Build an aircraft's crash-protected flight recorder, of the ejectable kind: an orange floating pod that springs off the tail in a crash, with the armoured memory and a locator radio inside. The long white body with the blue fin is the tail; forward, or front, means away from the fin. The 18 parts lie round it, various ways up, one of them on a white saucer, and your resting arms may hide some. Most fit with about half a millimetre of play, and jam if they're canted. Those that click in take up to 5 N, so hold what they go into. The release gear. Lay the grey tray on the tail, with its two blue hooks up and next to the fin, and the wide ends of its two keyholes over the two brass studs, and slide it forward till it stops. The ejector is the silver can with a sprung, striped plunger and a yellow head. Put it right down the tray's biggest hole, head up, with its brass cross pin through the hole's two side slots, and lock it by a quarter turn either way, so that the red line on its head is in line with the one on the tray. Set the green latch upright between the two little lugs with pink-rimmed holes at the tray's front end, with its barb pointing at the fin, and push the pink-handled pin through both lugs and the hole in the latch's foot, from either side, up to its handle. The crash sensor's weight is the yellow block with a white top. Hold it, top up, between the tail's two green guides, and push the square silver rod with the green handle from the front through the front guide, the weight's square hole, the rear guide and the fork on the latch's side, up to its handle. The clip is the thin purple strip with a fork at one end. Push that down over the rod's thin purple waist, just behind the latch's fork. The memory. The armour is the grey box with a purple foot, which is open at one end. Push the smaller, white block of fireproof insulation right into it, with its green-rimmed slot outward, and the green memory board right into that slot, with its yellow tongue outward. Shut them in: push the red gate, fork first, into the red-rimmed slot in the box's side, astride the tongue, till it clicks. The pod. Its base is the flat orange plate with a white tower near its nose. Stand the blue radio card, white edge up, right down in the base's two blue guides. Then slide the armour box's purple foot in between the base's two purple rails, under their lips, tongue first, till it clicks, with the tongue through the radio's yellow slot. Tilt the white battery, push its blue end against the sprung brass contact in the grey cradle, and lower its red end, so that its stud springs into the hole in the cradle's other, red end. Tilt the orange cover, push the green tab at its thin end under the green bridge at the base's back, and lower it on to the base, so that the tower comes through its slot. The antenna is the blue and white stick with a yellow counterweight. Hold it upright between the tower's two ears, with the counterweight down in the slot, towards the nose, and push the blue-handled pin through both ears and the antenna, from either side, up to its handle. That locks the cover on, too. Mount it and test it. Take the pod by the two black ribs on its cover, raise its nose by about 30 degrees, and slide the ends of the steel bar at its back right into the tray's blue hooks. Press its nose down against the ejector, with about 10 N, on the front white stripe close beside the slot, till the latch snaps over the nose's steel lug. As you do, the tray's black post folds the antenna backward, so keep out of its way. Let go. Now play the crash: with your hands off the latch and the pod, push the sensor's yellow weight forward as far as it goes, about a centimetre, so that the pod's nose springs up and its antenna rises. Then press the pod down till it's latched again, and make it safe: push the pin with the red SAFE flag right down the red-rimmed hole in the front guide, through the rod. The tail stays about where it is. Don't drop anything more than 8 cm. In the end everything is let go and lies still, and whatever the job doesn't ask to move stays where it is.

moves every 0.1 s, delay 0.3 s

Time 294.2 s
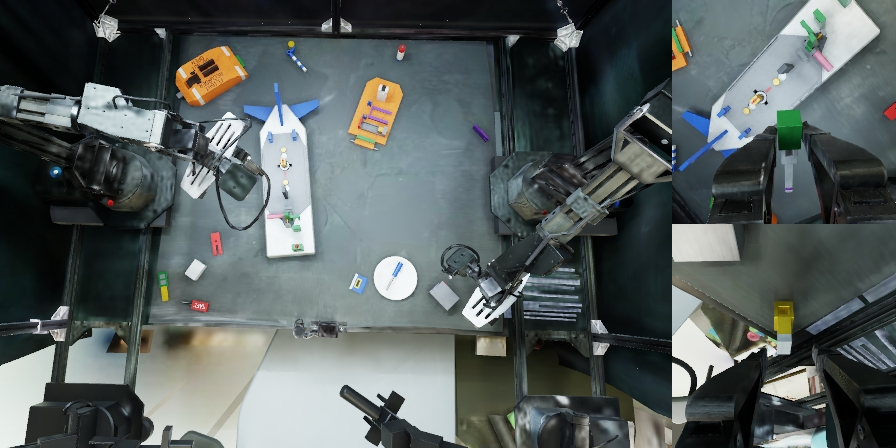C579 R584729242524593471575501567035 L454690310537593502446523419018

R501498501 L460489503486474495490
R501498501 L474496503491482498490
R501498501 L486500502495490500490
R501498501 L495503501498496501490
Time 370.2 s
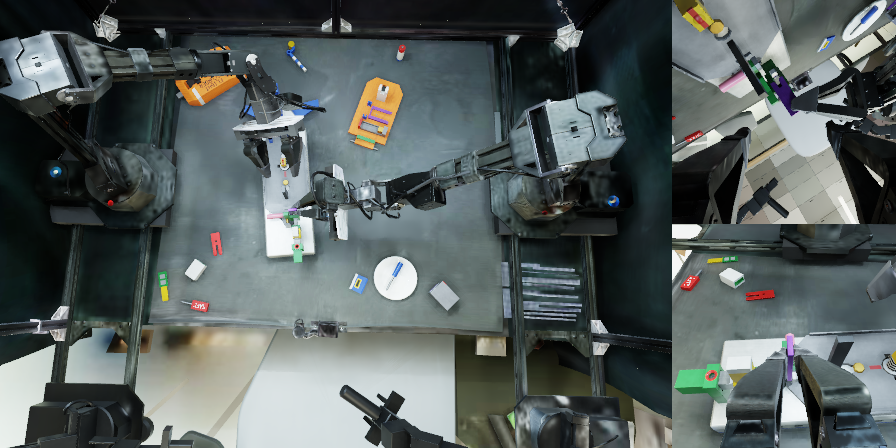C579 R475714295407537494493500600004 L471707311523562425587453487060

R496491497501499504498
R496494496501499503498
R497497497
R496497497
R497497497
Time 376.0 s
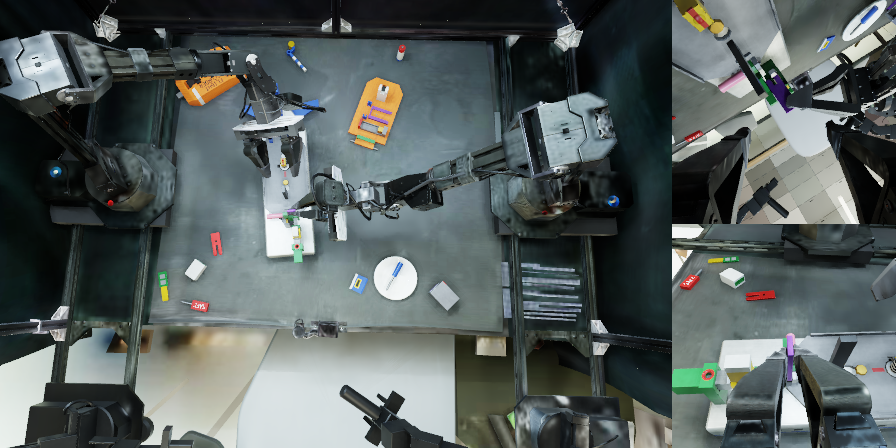C579 R474716295407536493492499600003 L471707311523562425587453487060

R498493500
R498493500
R498493500
R498493500
R498493500
R498493500
R499494500
R499494500
R499495500
R499495500
R499495500
R499495500
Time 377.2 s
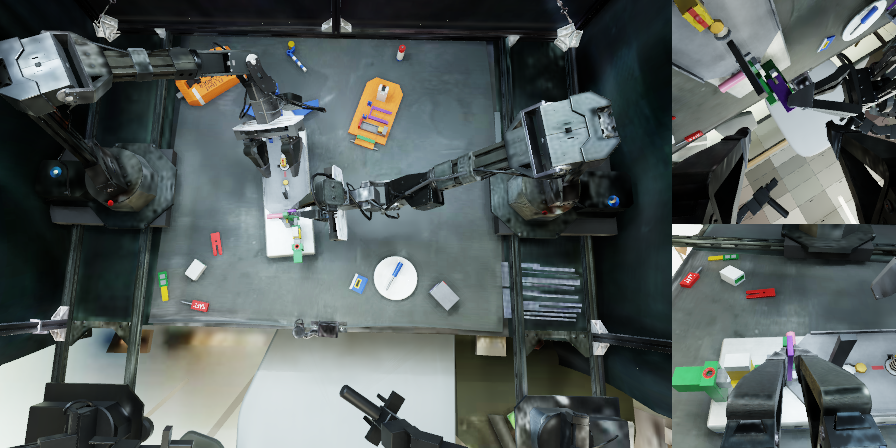C579 R475716295407537493492499600003 L471707311523562425587453487060

R499495500
R499495500
R499496500
R499496500
R499497500
R499498500
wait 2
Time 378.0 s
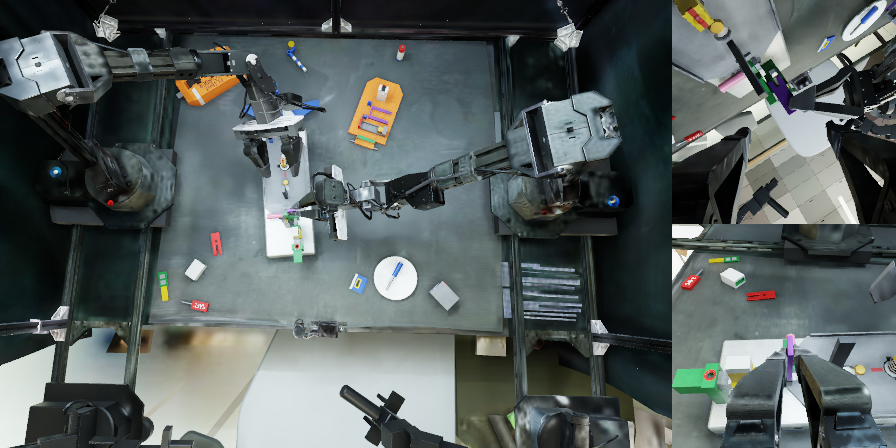C579 R475715295407536493492499600003 L471707311523562425587453487060

hold
R500499500
R501499500500500499498
R502499500
R502499500500500498498
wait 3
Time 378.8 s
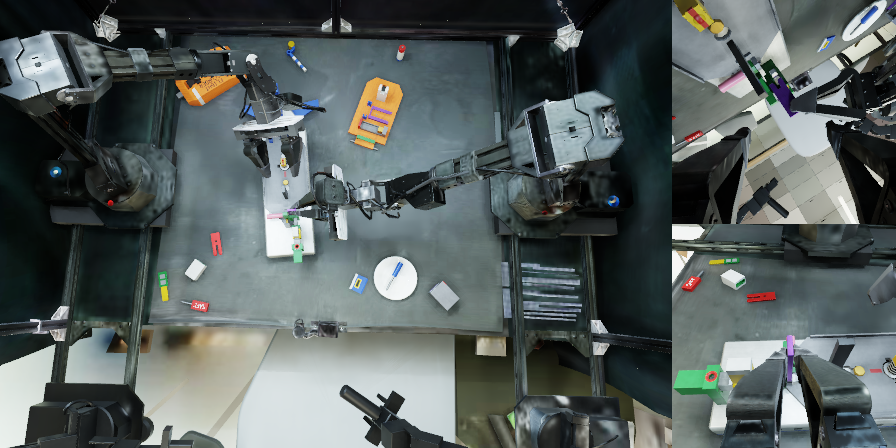C579 R475714295407536493492499600003 L471707311523562425587453487060

hold
hold
hold
R500500499
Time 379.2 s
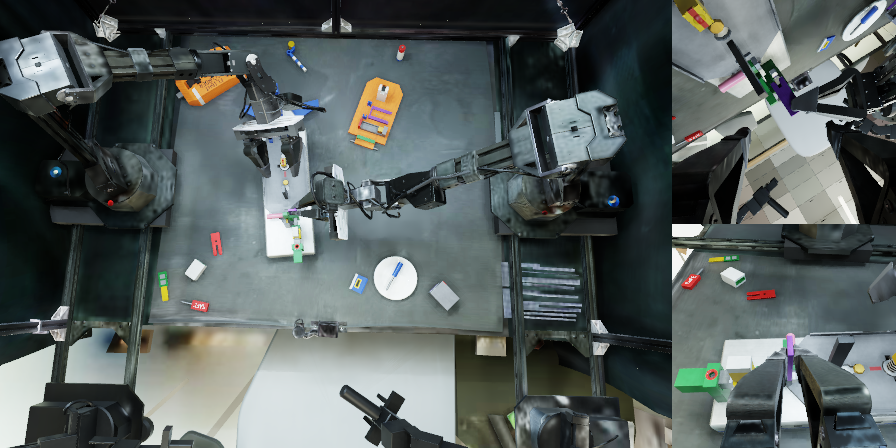C579 R475714295408538493492500600003 L471707311523562425587453487060

R500502499
R500504500
R500506499
R501508499
R501511499
R501514499
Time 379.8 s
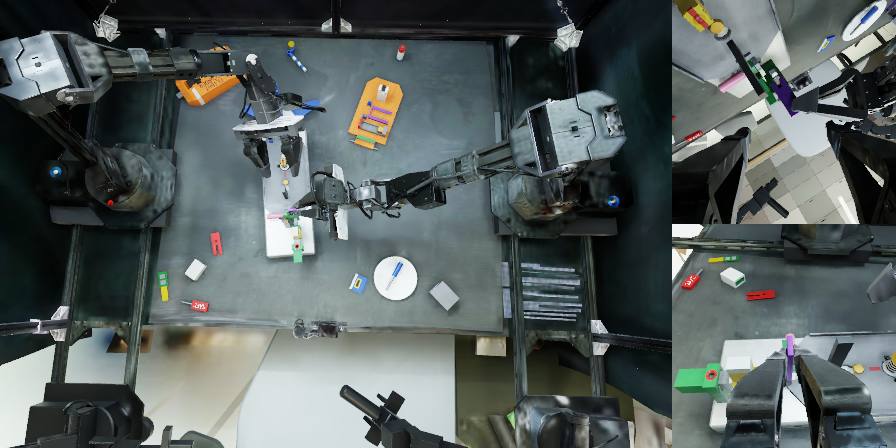C579 R475714295407537493493499600003 L471707311523562425587453487060

R502517499
R503518499
R503518499500499497498
R503517499500499496498
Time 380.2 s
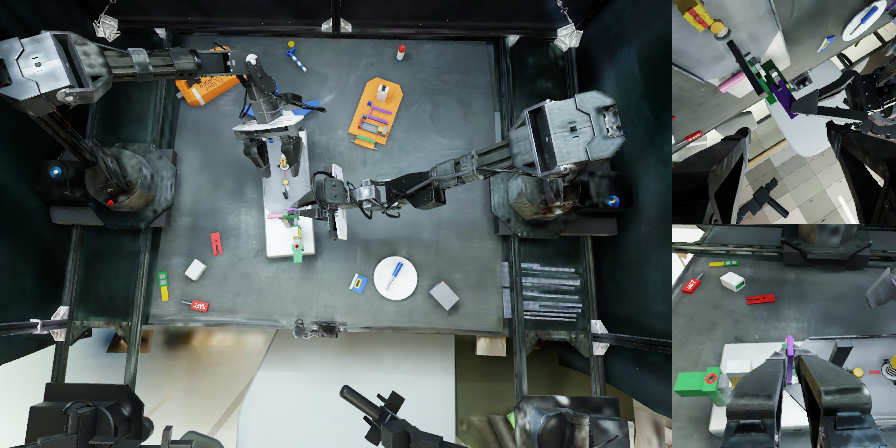C579 R475714295407536493493499600003 L471707311523562425587453487060

R504516500500500496498
R504517501500501496498
R503515501500501497498
R504515500
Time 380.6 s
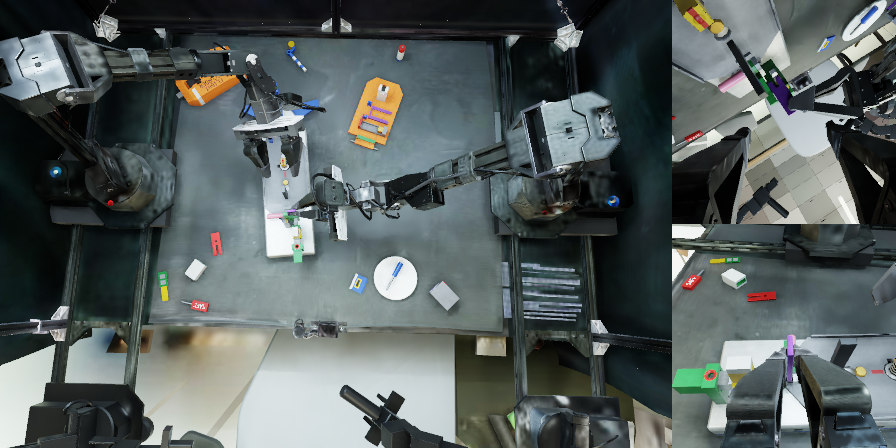C579 R475715295407536493491498600003 L471707311523562425587453487060

R503512500
R502510499500499499498
R502510499
R502510500
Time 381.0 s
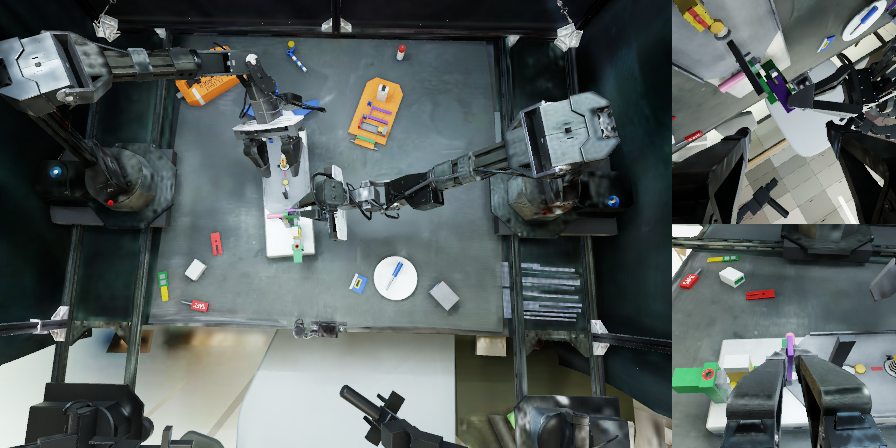C579 R475716295407536493493499600003 L471707311523562425587453487060

R503512501
R503512501
R503512501499501497498
R503512501499501497498
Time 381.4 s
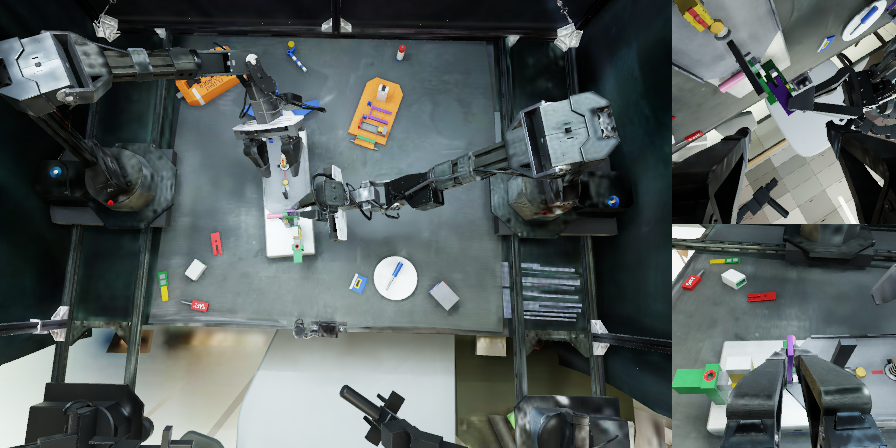C579 R474715295407535493491498600003 L471707311523562425587453487060

R503512501
R503512500
R503512500
R503512500
R502511500
R503511500
R503512500
R502511500
R502511500
R503512500
R503512500
R502511500
R503512500
R503512500
R502511500
R503512500
R503512500
R502511500
R502511500
R503512500
R504513500
R505515500
R505516500
R505516500
R504517500
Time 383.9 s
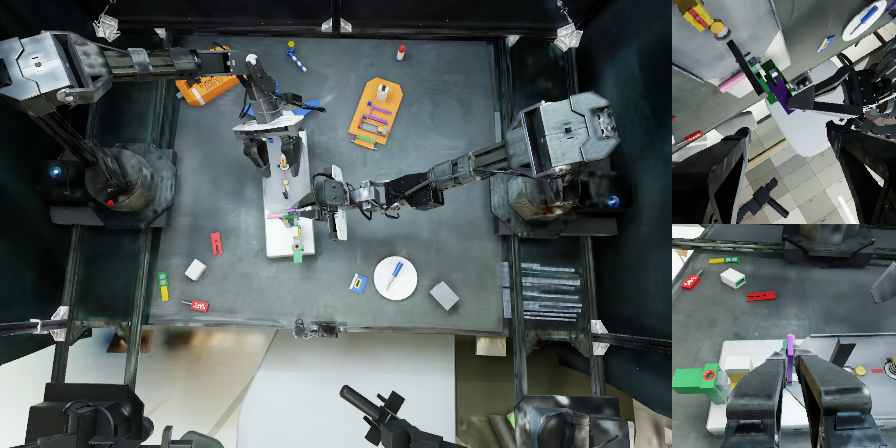C579 R475715295407536493492499600003 L471707311523562425587453487060

R504518500
R504519500
R500500500500500500498
hold
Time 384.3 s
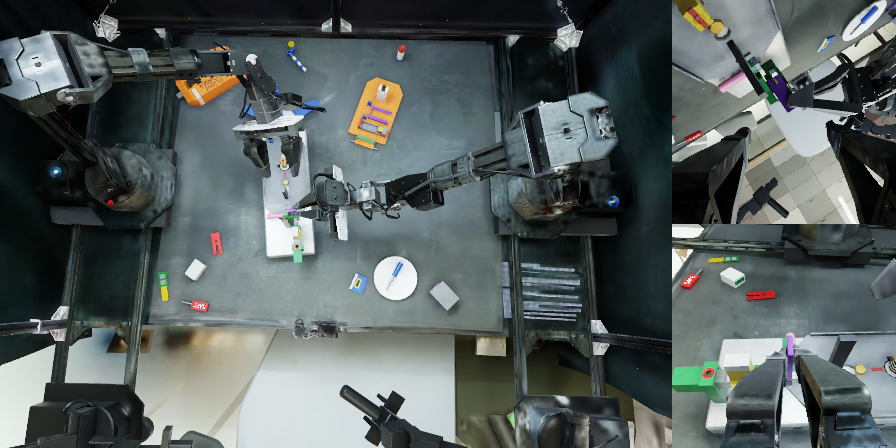C579 R475716295407535493492499600003 L471707311523562425587453487060

hold
hold
hold
hold
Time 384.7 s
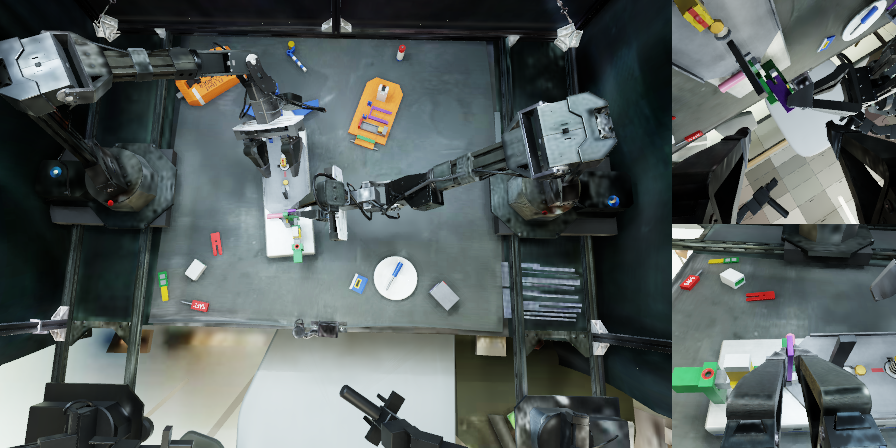C579 R475716295407535493492498600003 L471707311523562425587453487060

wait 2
R499501500
hold
R498501500
R498501500
R498502500
R497502500
R497504500
R497506500
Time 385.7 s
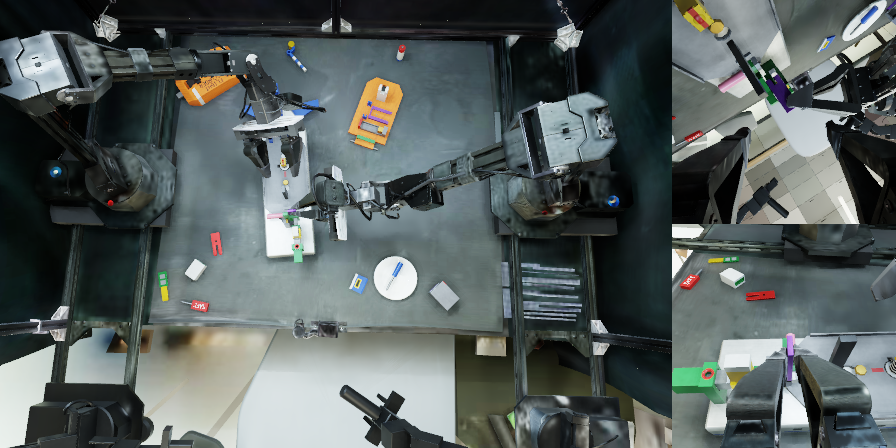C579 R474716295407535493492499600003 L471707311523562425587453487060

R497506500
R497507500
R498509500
R498509500
R500500500
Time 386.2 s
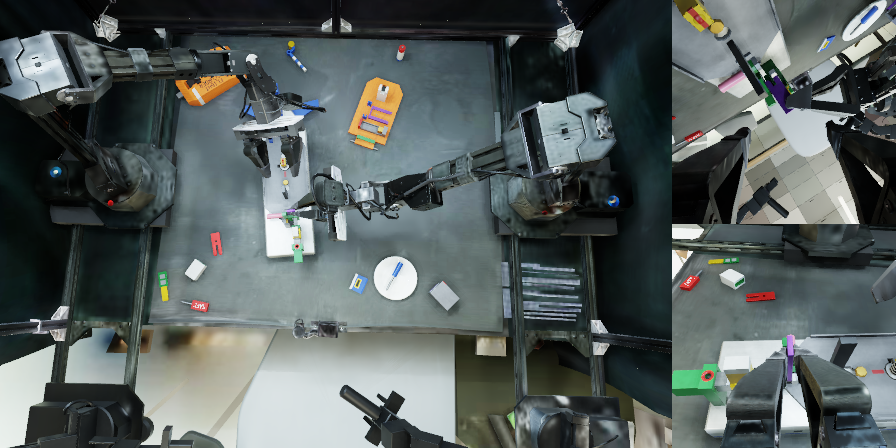C579 R474716295407535493492499600003 L471707311523562425587453487060

R500500500
hold
hold
hold
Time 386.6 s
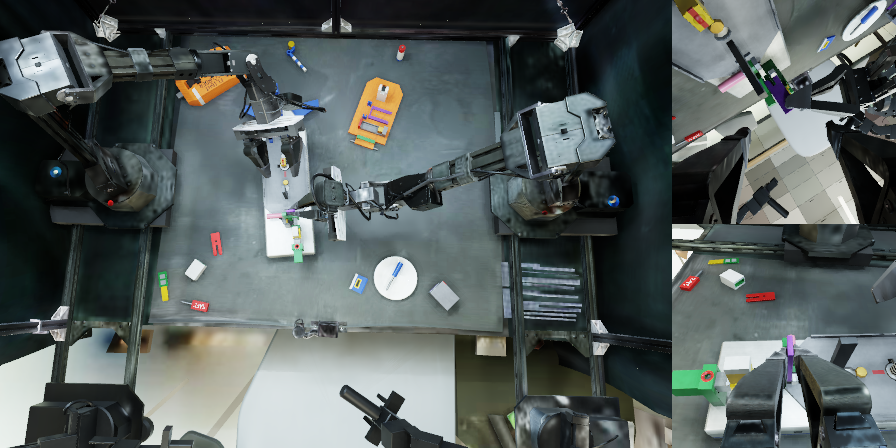C579 R474716295407535493492499600003 L471707311523562425587453487060

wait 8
R500498500
R500495500
R500494500
R500495500
R500495500
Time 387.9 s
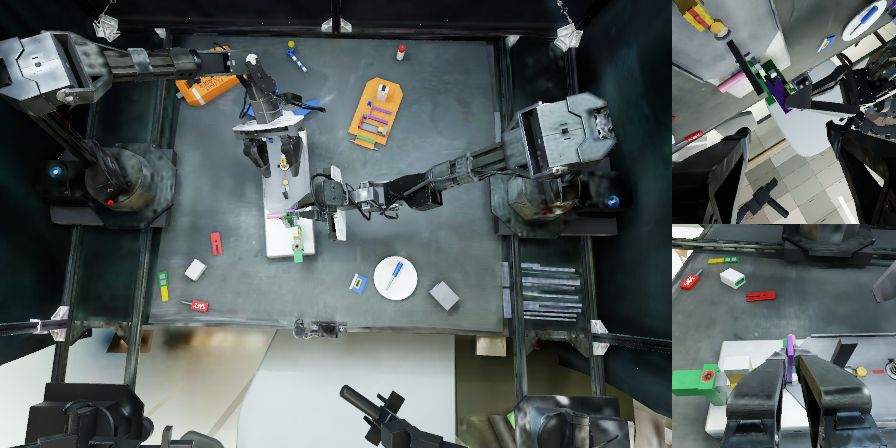C579 R474716295407536493492499600003 L471707311523562425587453487060

R499495500
R499495500
R499495500
R499495500
R500495500
R500495500
R500497500
hold
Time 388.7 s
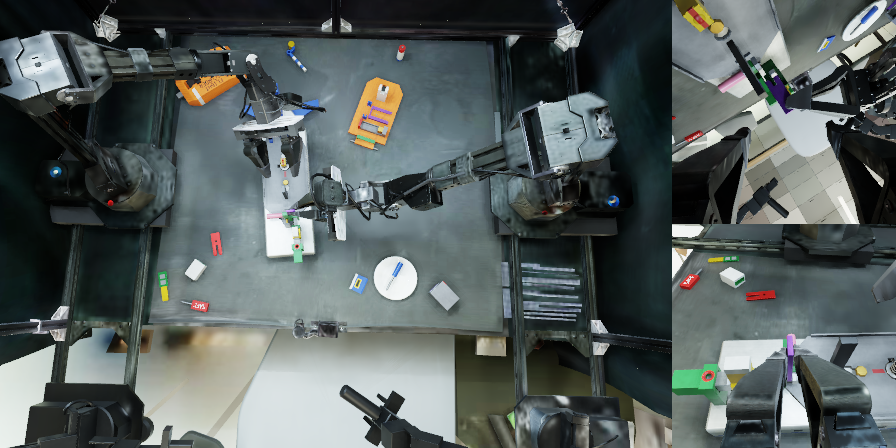C579 R474716295407536493492499600003 L471707311523562425587453487060

hold
hold
hold
hold
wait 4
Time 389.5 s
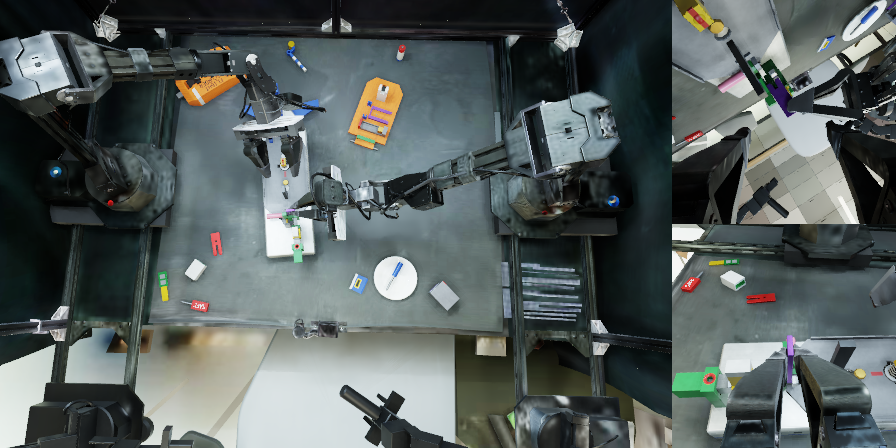C579 R474715295407535493492499600003 L471707311523562425587453487060

R501500500
R503500499
R504501499500499499498
R505502499
R505504500
R504505501
R504505500
R504505500
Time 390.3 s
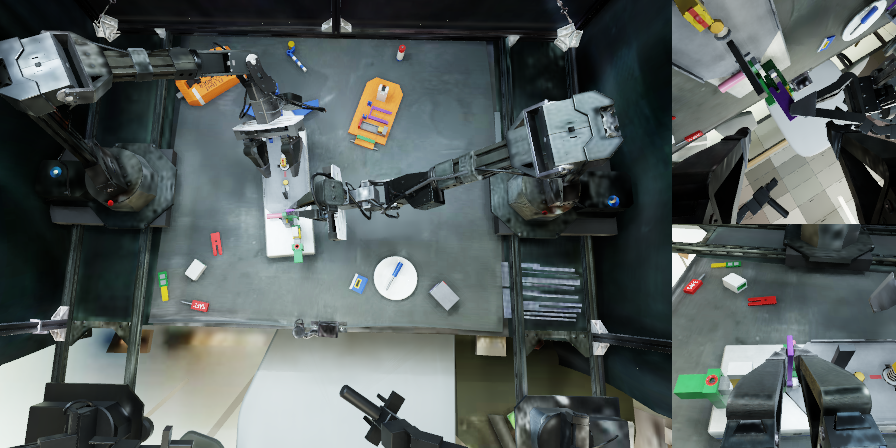C579 R474713295407535492491498600003 L471707311523562425587453487060

R504506500
R504506500
R504506500
R504506500
R503504500
R502502500
R501502500
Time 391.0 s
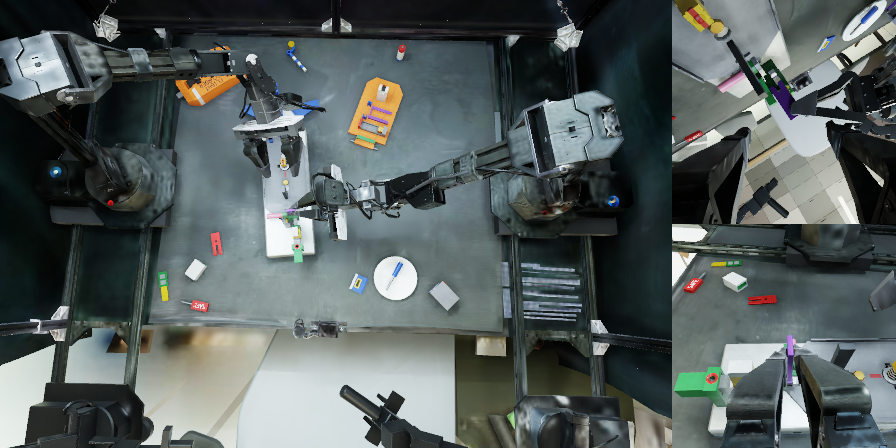C579 R474714295407535492491498600003 L471707311523562425587453487060

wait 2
R501502500499499499498
R502503500499498498498
R502503501
hold
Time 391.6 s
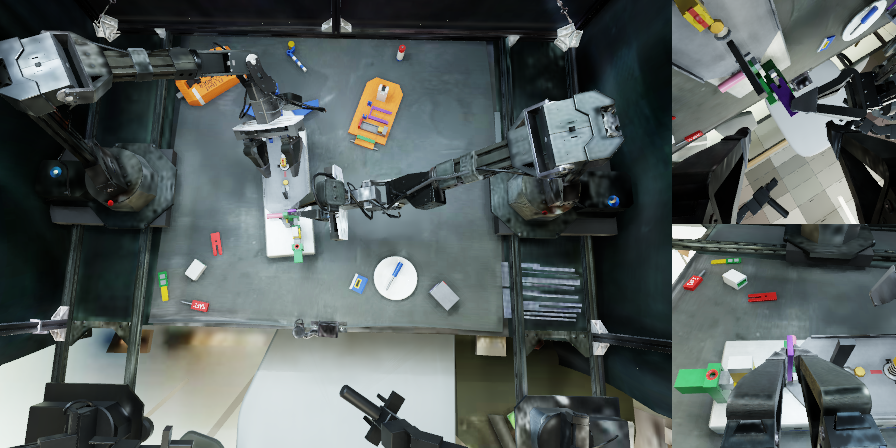C579 R475714295407536492491499600003 L471707311523562425587453487060

R500500500
hold
hold
hold
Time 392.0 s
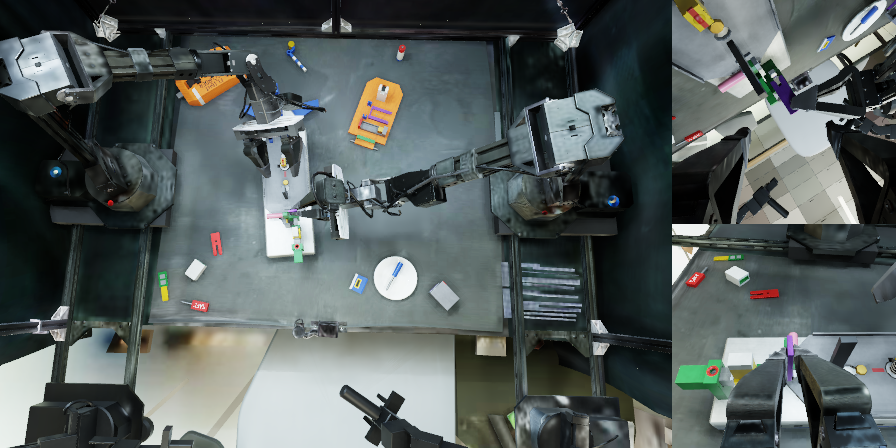C579 R475715295408537490489499599003 L471707311523562425587453487060

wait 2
R499502500
R499504500
R499505500
R499508500
R500512500
R500515501
R501516501
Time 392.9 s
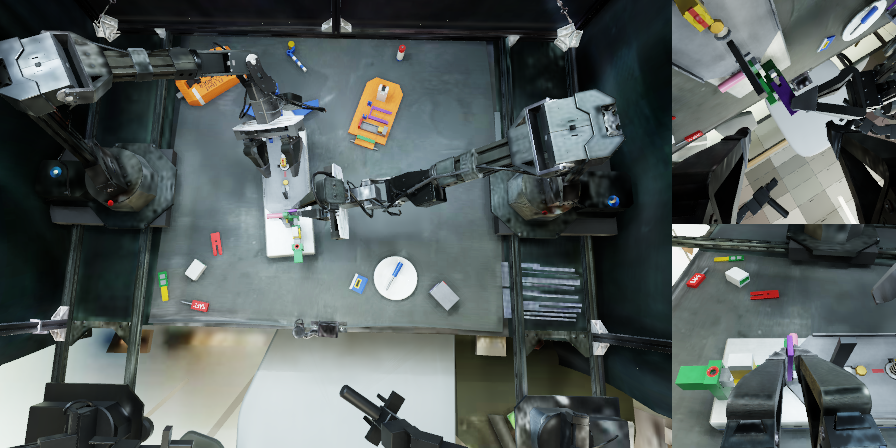C579 R475715295407537490489499599003 L471707311523562425587453487060

R502515501500500497498
R502515501500500497498
R502515501500500497498
R502515500500500497498
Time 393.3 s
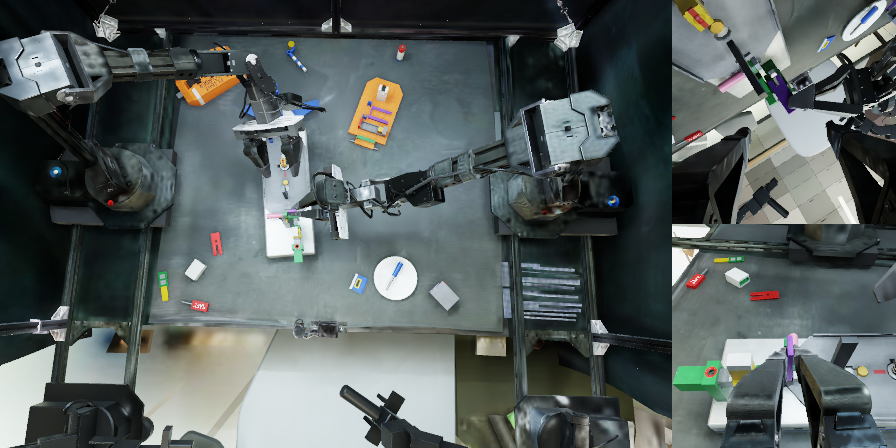C579 R475716295407536490489499599003 L471707311523562425587453487060

R502514501500500497498
R502512501
R501510500500500498498
R501510500
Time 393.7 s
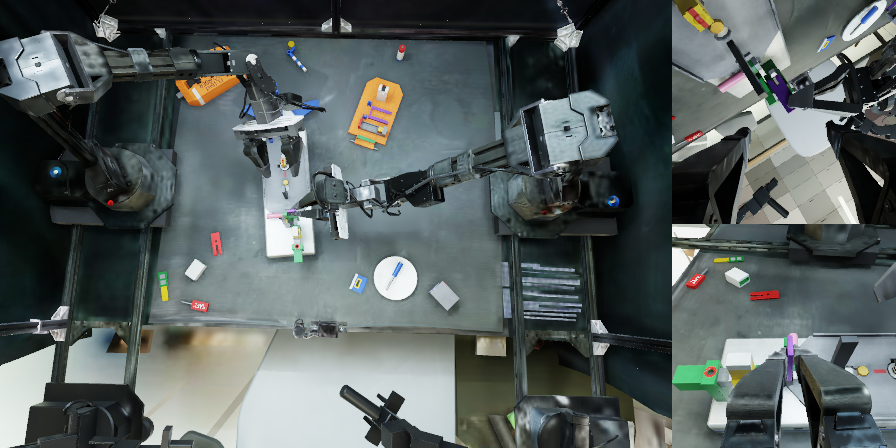C579 R475716295407535490489500599003 L471707311523562425587453487060

R501510499
R501510499
R501510499
R501510499
R501509500
R500500500500500500498
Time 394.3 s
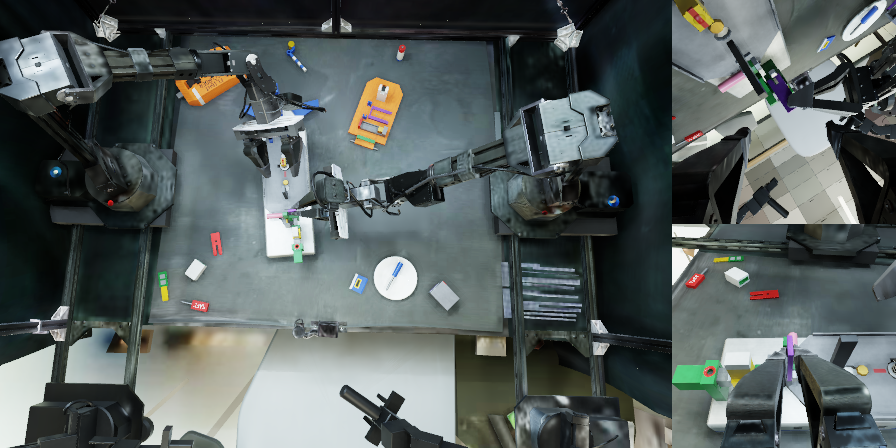C579 R475716295407536490489500599003 L471707311523562425587453487060

hold
hold
hold
hold
R501501500
R502501499
R502501500
R502501500
R502501500
R502501500
R502501500
R500500500
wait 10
R499500500
hold
R498499500
R497499500
R497499500
R496498500
R496499500
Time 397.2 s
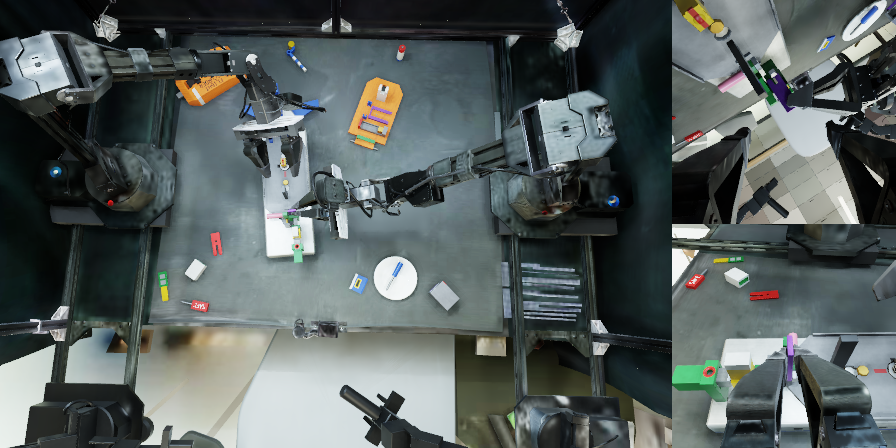C579 R475716295407535490489500599003 L471707311523562425587453487060

R496498500
R497497500
R497498500
R497497500
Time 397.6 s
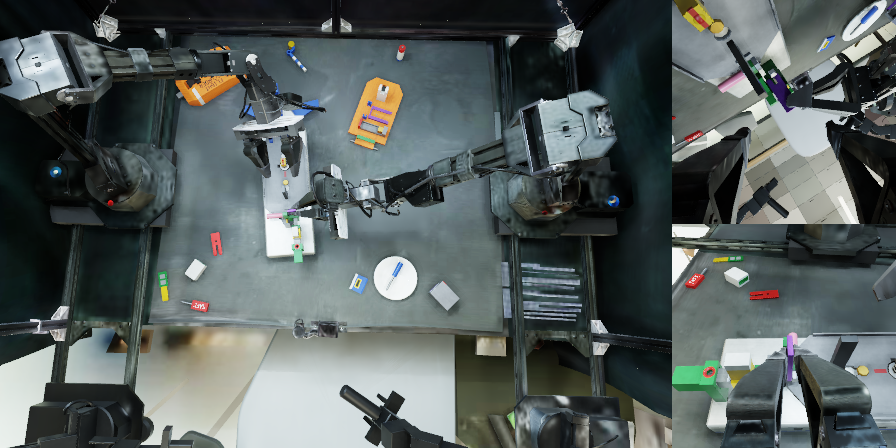C579 R475716295407536490489500599003 L471707311523562425587453487060

R500500500
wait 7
R500498500
R500495500
R500495500
R500495500
R499495500
R499495500
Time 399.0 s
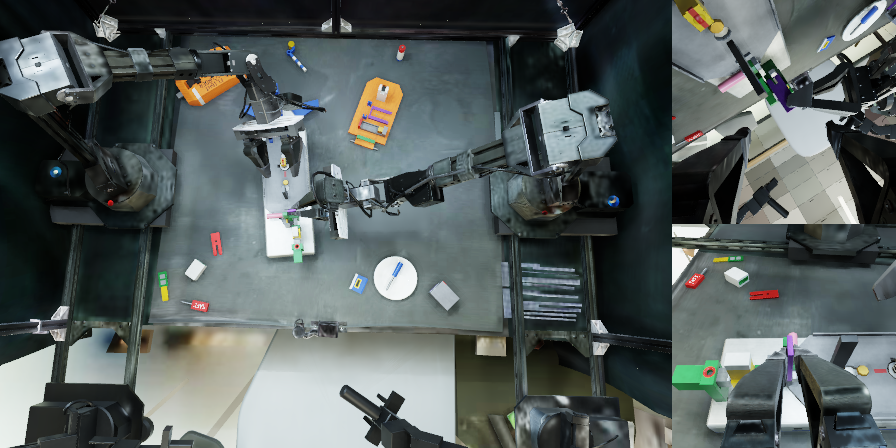C579 R475716295407536490489500599003 L471707311523562425587453488060

R499495500
R499496500
R499496500
R499496500
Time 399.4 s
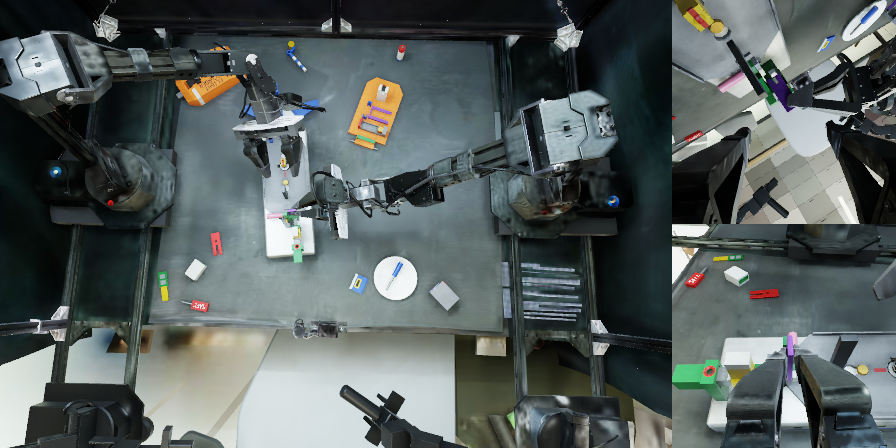C579 R475716295407536490489500599003 L471707311523562425587453488060

R499496500
R499495500
R499495500
R499495500
R499495500
R499496500
R499496500
R499496500
R499496500
R499496500
R499496500
R499497500
R499497500
R499498500
